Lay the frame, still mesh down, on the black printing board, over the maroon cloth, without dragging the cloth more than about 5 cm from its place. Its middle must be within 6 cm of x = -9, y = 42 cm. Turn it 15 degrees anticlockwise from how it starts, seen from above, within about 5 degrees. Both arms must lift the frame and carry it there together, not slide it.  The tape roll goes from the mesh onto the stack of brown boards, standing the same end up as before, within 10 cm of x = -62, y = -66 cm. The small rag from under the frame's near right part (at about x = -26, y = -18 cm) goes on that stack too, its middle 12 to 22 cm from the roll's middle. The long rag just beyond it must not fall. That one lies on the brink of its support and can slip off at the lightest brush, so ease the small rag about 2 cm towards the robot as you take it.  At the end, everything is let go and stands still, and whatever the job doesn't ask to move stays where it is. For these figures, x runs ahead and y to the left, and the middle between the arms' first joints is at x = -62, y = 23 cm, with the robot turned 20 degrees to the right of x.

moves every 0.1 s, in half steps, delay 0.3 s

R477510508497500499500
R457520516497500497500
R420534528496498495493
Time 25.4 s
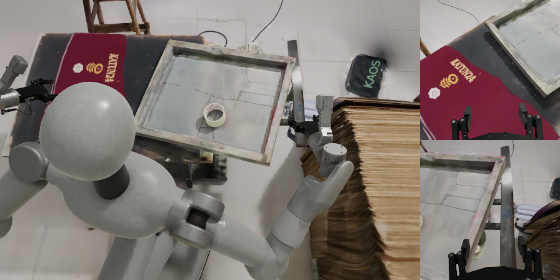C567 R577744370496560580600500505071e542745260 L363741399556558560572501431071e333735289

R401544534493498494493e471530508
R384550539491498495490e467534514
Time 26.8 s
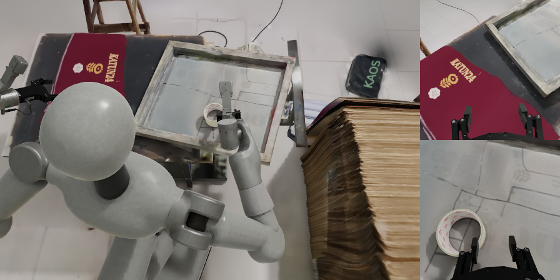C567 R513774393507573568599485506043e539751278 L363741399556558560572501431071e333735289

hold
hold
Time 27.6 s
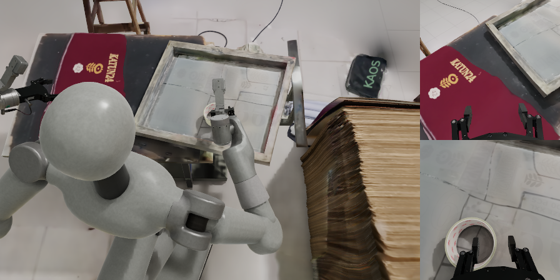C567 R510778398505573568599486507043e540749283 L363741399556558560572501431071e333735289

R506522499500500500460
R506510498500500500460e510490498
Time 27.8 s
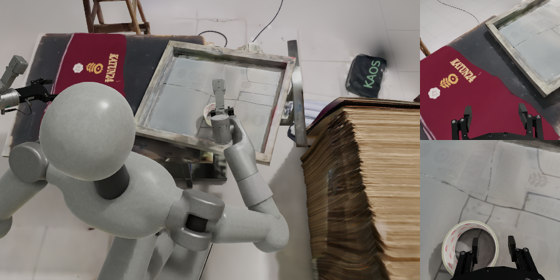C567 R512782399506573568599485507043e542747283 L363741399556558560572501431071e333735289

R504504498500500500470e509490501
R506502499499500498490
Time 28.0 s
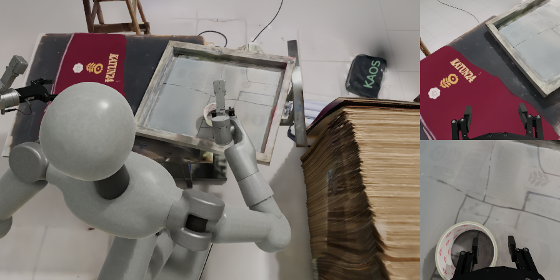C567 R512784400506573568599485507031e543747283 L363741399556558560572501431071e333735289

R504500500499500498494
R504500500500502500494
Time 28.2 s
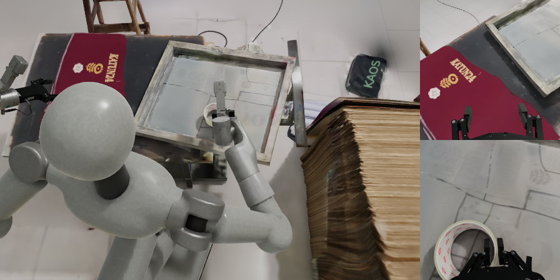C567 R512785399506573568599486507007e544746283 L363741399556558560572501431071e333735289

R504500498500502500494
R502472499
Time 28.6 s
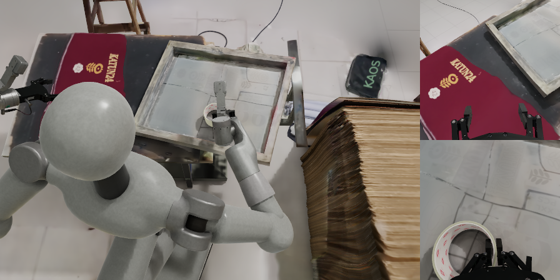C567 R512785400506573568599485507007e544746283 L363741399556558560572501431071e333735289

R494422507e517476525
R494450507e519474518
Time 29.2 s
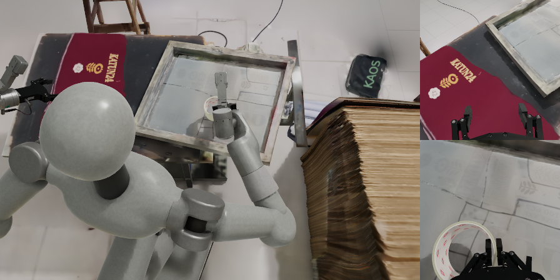C567 R513772399506573568599486506007e546743287 L363741399556558560572501431071e333735289

R496498500
hold
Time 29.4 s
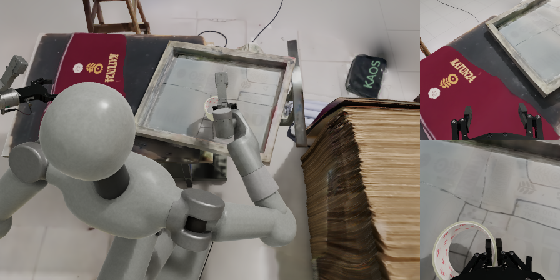C567 R513771399507573568599485506007e546743287 L363741399556558560572501431071e333735289

hold
hold
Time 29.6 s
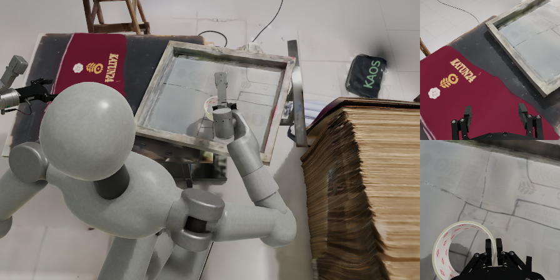C567 R513771399507573568599485506007e546743287 L363741399556558560572501431071e333735289

hold
R520492487500504500494
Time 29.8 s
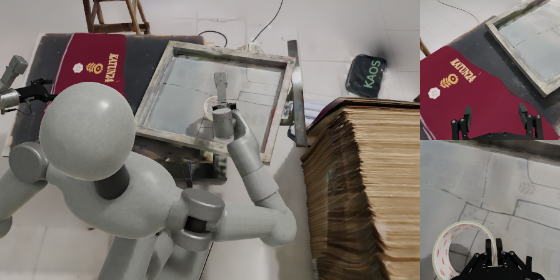C567 R513771399506573568599485506007e546742287 L363741399556558560572501431071e333735289

R540486472500508500494
R576480448502516499494e544444435
R595478431501522502494e552422413
R618476421499526498494
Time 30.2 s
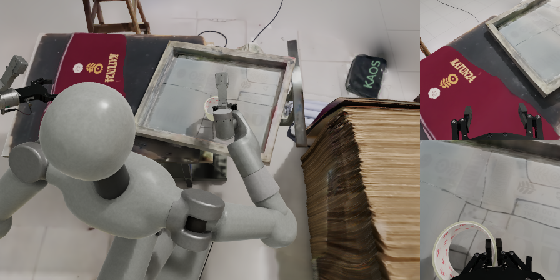C567 R516769397508573568599486504007e549740283 L363741399556558560572501431071e333735289

R619478416499526498494
R619486412499524498494
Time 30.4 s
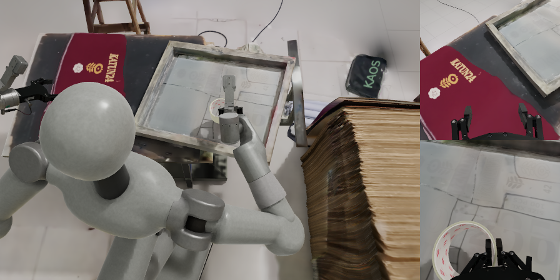C567 R524767391511572568599488497007e553734276 L363741399556558560572501431071e333735289

R620490409498524496494
R622498404494524496494
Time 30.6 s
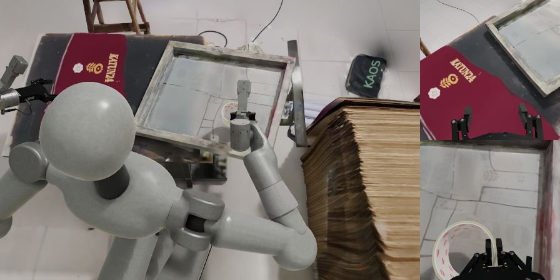C567 R535763384516572568599489488007e557723265 L363741399556558560572501431071e333735289

R624502403493524494494
R631502400493526494494
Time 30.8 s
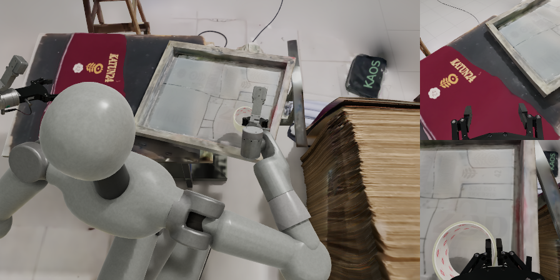C567 R546761376521570568597492479007e558703257 L363741399556558560572501431071e333735289

R634496406498526494494
R628500417501526497494
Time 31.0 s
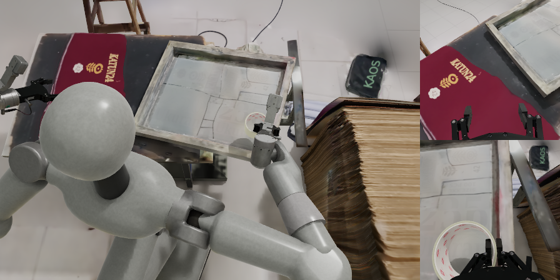C567 R556762368525572565596493472007e556680254 L363741399556558560572501431071e333735289

R623508417501528497494e474484465
R619512418502526499494e483502466
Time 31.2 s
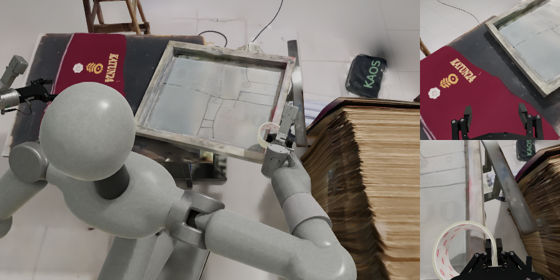C567 R565762360530572563593492465007e552669253 L363741399556558560572501431071e333735289

R615512423503524501494
R620512420502526499494
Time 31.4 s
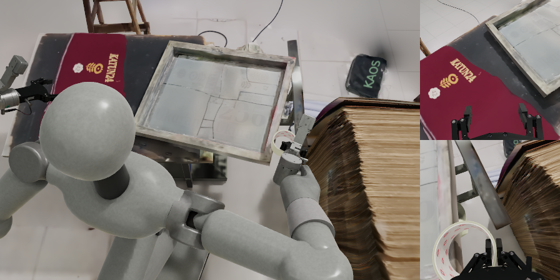C567 R580764349537572558589491455007e548664249 L363741399556558560572501431071e333735289

R619516416502526499494
R616518415503526501494e502520484
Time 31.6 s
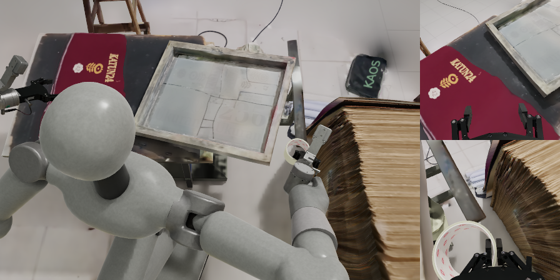C567 R588765344540572557586492449007e547664247 L363741399556558560572501431071e333735289

R616520415501526502494e506528484
R613518423503526501494
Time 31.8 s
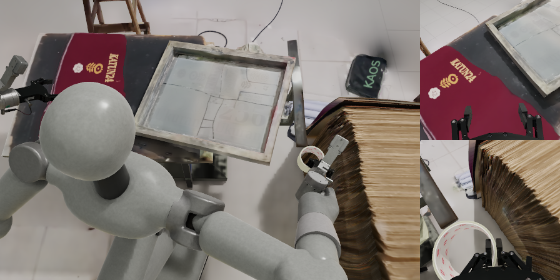C567 R600766336544572554581493442007e547664246 L363741399556558560572501431071e333735289

R612518421503526501494
R611522418501524502494
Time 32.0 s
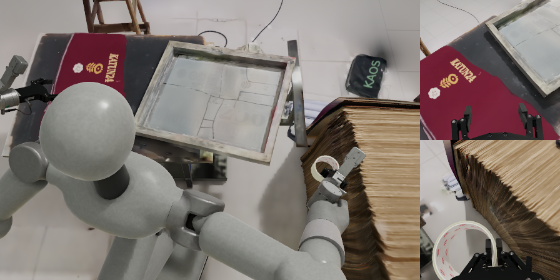C567 R614769325550572549574494433007e547666245 L363741399556558560572501431071e333735289

R612524417501524502494
R611526418501526502494
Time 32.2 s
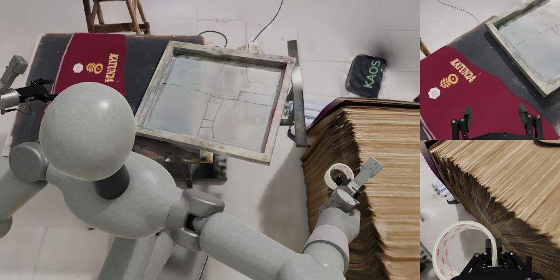C567 R625770317554571545568495426007e548669245 L363741399556558560572501431071e333735289

R610528416502526504494
R608528417502524504494
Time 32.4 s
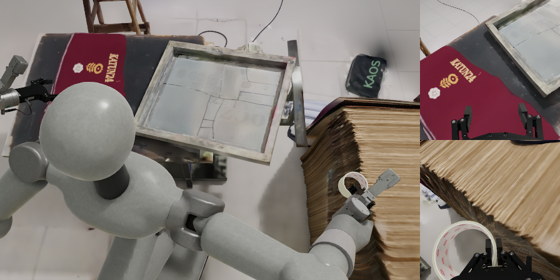C567 R637772309557571541561496421007e550672246 L363741399556558560572501431071e333735289

R610528416501522502494
R594542429501522502494
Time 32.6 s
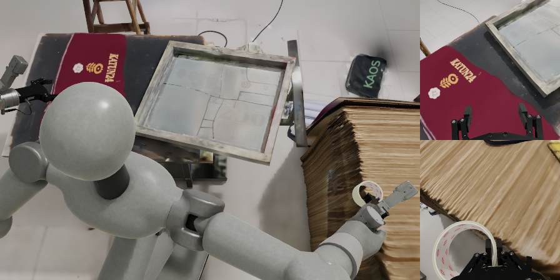C567 R648774301560572536554498416007e553677247 L363741399556558560572501431071e333735289

R579554440501522502494
R548558464502516504494
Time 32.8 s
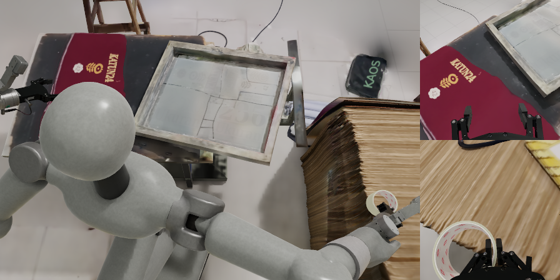C567 R659776293562572532547499412007e555683249 L363741399556558560572501431071e333735289

R530552478501512502494
R515544494
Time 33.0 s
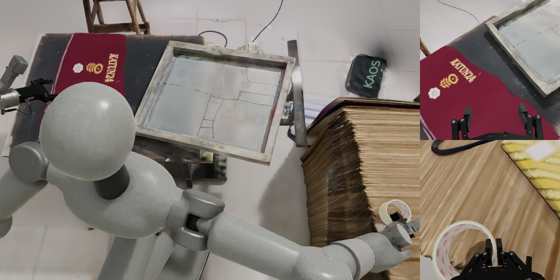C567 R668781286564572527540499408007e558691251 L363741399556558560572501431071e333735289

R504540500
R499524503
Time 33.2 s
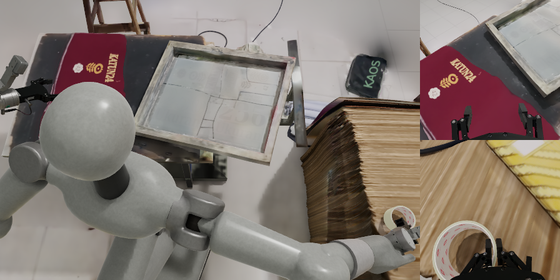C567 R671786283565572524536499407007e559698254 L363741399556558560572501431071e333735289

R500510500
R496508502
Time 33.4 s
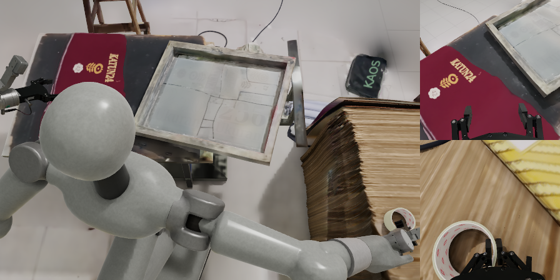C567 R672790283565572524535499406007e559701255 L363741399556558560572501431071e333735289

R496508502
R496508502
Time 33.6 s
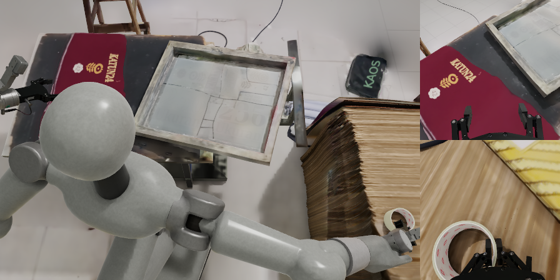C567 R672790283565572524535500406007e559703256 L363741399556558560572501431071e333735289

R496508502
R496506500
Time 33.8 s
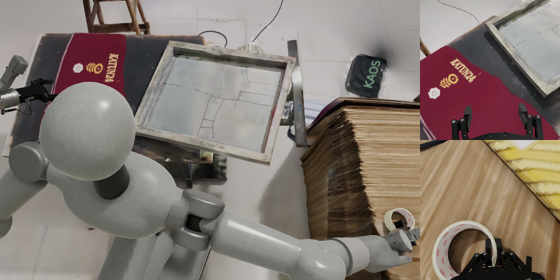C567 R672790283565572524535499406007e559703256 L363741399556558560572501431071e333735289

R496506500
R496506502499498503526
R496506502499498503526
R498506501500500500521
R502498499500500500505
hold
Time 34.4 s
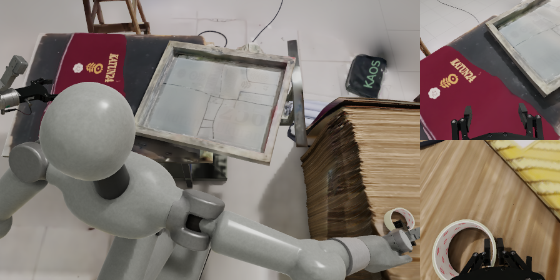C567 R671791283564573524536499407027e559703256 L363741399556558560572501431071e333735289

hold
hold
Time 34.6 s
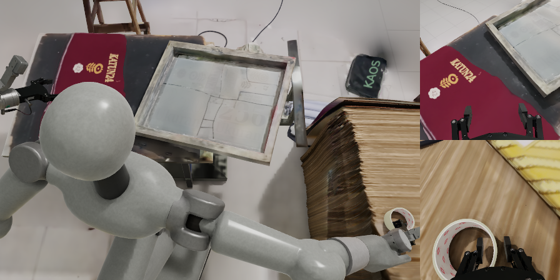C567 R671791284564573524536500407031e559703256 L363741399556558560572501431071e333735289

R500474500 L506506508498498501500
R500450500 L510514518
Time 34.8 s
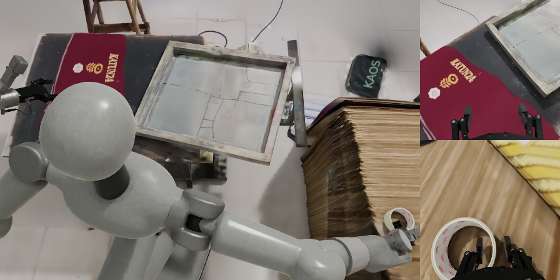C567 R671791283564573524536499407031e559703256 L363741399556558560572501431071e333735289

R485424522499496498500 L519520529496496500500e481486517
R468412546500492496500 L522526536494494501500e478484525
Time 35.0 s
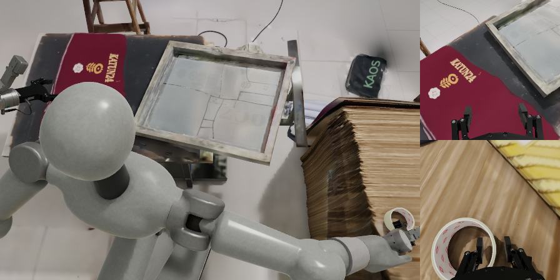C567 R671790284564573524536500407031e559701255 L363742400555558560573501432071e333736289

R443436579500484496505 L528538540490494502500
R429462594498480496505 L534540549490494502500
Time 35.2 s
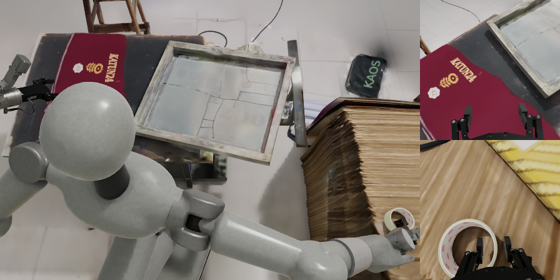C567 R670784285564573524537499407031e558696253 L365743403554558561574500433071e331735291

R418482607497478499506 L541540554490494502500
R419480606498478496500 L544540553490494502500
